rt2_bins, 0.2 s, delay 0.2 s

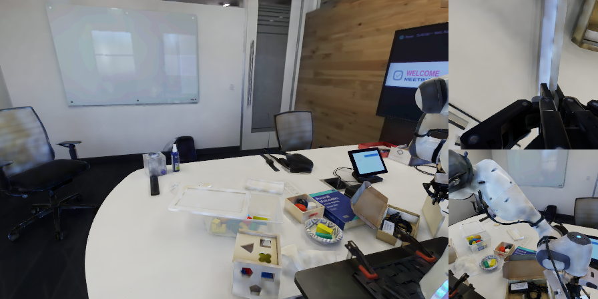R 372 -586 110, 2 -7 -100, 74 67 -3, 6. Camera -164 604 670, 90 -28 -35, -29 -96 2

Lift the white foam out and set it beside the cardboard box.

0 127 129 126 128 128 128 192
